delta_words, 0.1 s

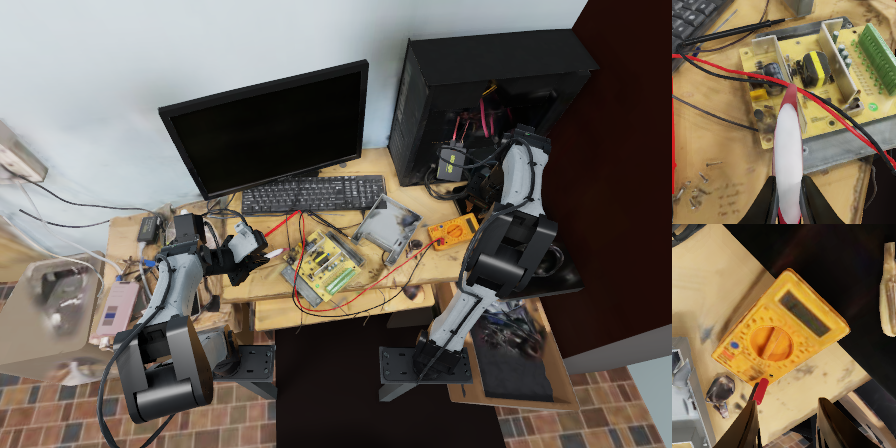R 362 744 487, -4 100 8, 82 8 -56, 29. L -164 786 370, 68 62 38, 48 0 -88, 13. Camera 893, 1 86 51, 100 -2 0

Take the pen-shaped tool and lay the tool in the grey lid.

R left 39 up 18 near 5 tipaway 1 cw 4 tipleft 3 open 1 L right 10 up 22 away 6 ccw 1 tipleft 1 close 13
